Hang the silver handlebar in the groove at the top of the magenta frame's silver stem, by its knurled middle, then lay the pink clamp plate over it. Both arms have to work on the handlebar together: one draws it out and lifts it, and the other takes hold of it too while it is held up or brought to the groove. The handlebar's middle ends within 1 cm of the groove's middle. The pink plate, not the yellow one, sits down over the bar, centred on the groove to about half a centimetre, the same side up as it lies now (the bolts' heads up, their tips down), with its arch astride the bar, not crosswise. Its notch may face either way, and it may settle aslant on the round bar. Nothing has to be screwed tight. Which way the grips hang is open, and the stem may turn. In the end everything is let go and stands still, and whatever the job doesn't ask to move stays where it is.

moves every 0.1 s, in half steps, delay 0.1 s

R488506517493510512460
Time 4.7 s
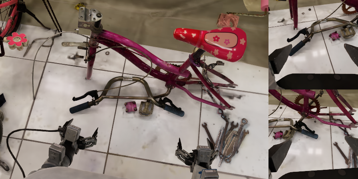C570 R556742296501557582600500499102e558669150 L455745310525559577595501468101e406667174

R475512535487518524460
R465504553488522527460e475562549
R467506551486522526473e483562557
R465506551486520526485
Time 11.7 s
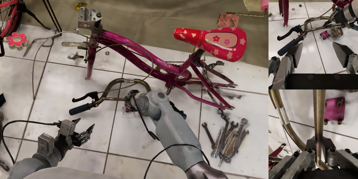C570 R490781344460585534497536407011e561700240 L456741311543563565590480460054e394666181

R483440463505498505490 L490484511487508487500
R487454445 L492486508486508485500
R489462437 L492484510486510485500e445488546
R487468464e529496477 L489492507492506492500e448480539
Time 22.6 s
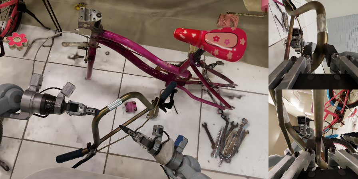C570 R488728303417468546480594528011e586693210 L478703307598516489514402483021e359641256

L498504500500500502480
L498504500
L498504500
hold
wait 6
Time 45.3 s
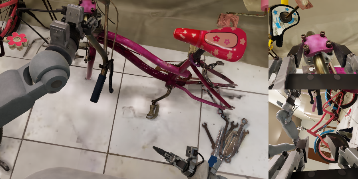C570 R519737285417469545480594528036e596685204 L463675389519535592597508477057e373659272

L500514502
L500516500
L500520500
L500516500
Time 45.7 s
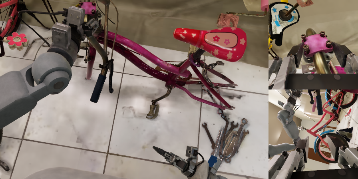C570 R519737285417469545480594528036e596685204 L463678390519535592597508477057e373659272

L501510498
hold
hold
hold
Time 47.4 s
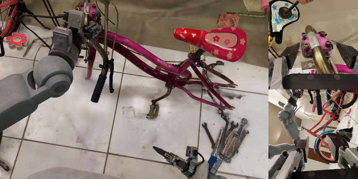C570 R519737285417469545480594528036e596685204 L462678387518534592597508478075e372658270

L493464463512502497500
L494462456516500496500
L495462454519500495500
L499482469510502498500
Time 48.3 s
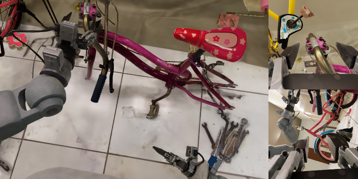C570 R519737285417469545480594528036e596685204 L461670378519522596597508478075e366653264

R513546538490502482464
R515540536490502484475
R516538535490504484495
R518550543489504480500
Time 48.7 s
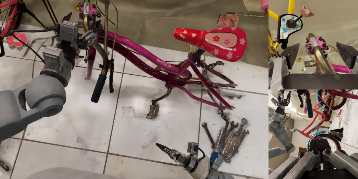C570 R521745290414480548490597522000e597685206 L461670378519522596597508478075e366653264

R522552550489504478500
R520552551489502478500
R520554549489502478500
R520556551489504478500
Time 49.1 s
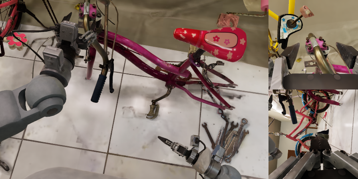C570 R524756299414498551505599514000e598684209 L461670378519522596597508478075e366653264

R513532530493502487500
R511530530493502487500
R515548540487504480500
R518552551487504478500
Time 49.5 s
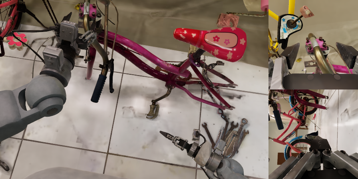C570 R528767307416515552520598505000e599685213 L461670378519522596597508478075e366653264

R510526533493502489500
R510528535495502487500
R515550540489502480500
R518552551489504478500
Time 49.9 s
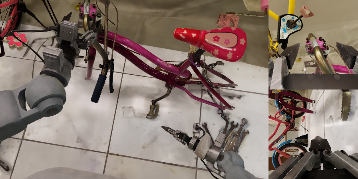C570 R530773313419526552530595499000e598685216 L461670378519522596597508478075e366653264

R518552551489504478500
R517554547487504478500
R516552550487502478500
R506552552490502482500
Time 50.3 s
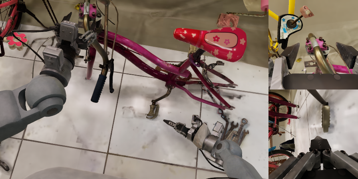C570 R534785323425543550545589490000e596687222 L461670378519522596597508478075e366653264

R498552554492502485500
R494540534494502491500
R488530527
R481530525e476506545
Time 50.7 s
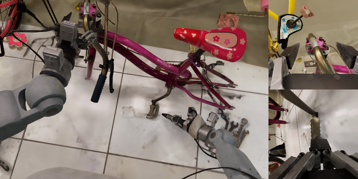C570 R533794332430552549552584485000e590690232 L461670378519522596597508478075e366653264

R470516521e482504535
R476504512
R477496505
R469488507
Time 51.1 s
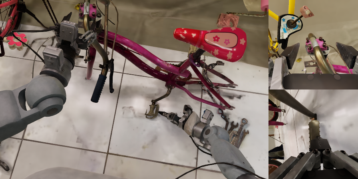C570 R529796335431553549553584484000e588690236 L461670378519522596597508478075e366653264

R466484506
R466484506
R476488504
R486494501
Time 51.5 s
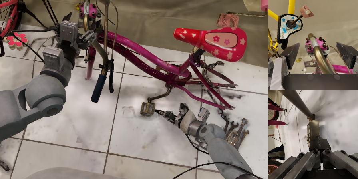C570 R524794336431553549553584485000e588690234 L461670378519522596597508478075e366653264

R502486491
R513476485
R526464480e549472474
R529456477e555466473
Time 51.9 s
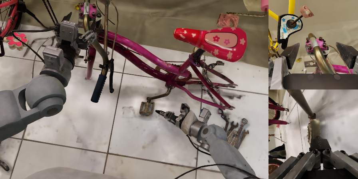C570 R527790334430552549552584484000e591689232 L461670378519522596597508478075e366653264

R529452473
R527448473
R512468481
R501488494
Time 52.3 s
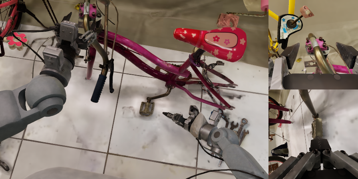C570 R534782330431553549552584484000e600683226 L461670378519522596597508478075e366653264

R491498498
R496500499
R496500499
R496500499
hold
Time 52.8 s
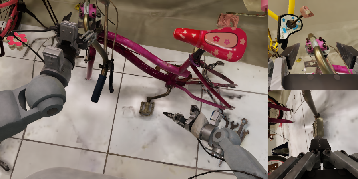C570 R533781330430552549552584485000e601682225 L461670378519522596597508478075e366653264

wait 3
R500500500500500500540
R500500500500500500540
R500500500500500500540
R500500500500500500529
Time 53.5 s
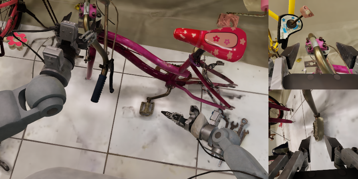C570 R533781329430552549552584485034e601682225 L461670378519522596597508478075e366653264

R500500500500500500516
R500500500500500500508
hold
hold
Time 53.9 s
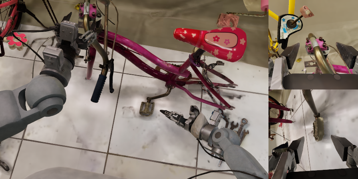C570 R533781329430552549552584485055e601682225 L461670378519522596597508478075e366653264

hold
hold
hold
hold
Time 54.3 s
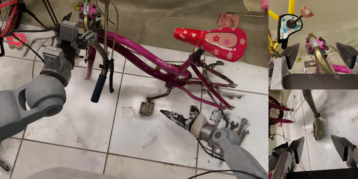C570 R533781329430552549552584485055e601682225 L461670378519522596597508478075e366653264

hold
hold
hold
hold
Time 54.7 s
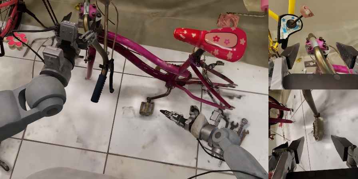C570 R533781329430552549552584485055e601682225 L461670378519522596597508478075e366653264

hold
hold
hold
hold
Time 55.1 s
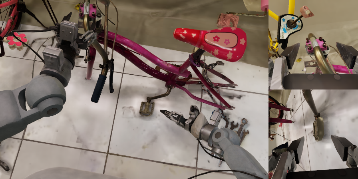C570 R533781329430552549552584485055e601682225 L461670378519522596597508478075e366653264

done
